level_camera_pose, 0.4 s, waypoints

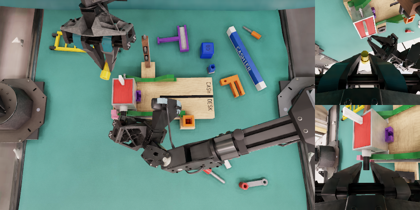R -94 591 89, -58 61 54, 73 68 2, 14. L -121 471 201, 8 85 -52, 95 -22 -22, 15. Camera 673, 0 98 22, 100 0 0
R477648272442561554573568502014 L470618300508585448595478478015

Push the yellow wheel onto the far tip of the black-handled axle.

R477648272442561554573568502000 L473636317544572446586450503000
